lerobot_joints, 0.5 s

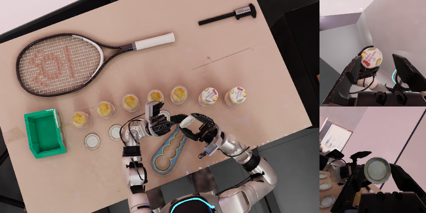R joints -9 -52 5 -32 25 -14 6, 283 -87 282, 63 66 42, 42 -74 53, 59. L joints -67 11 -13 53 -88 68 -67, 301 -60 275, -4 -72 69, -16 69 71, 70. Camera 250 20 1392, 10 -3 -99, -32 -95 0
{"right_j1.pos": -9.4, "right_j2.pos": -51.7, "right_j3.pos": 5.0, "right_j4.pos": -31.8, "right_j5.pos": 24.8, "right_j6.pos": -14.3, "right_j7.pos": 5.9, "right_grip.pos": 72, "left_j1.pos": -66.6, "left_j2.pos": 10.6, "left_j3.pos": -13.2, "left_j4.pos": 52.8, "left_j5.pos": -88.0, "left_j6.pos": 67.8, "left_j7.pos": -67.5, "left_grip.pos": 85}

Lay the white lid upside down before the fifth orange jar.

{"right_j1.pos": -6.1, "right_j2.pos": -54.9, "right_j3.pos": 7.2, "right_j4.pos": -45.9, "right_j5.pos": 53.4, "right_j6.pos": 28.6, "right_j7.pos": -19.5, "right_grip.pos": 54, "left_j1.pos": -54.3, "left_j2.pos": 43.8, "left_j3.pos": -16.0, "left_j4.pos": 19.6, "left_j5.pos": -70.3, "left_j6.pos": 56.1, "left_j7.pos": -76.1, "left_grip.pos": 87}
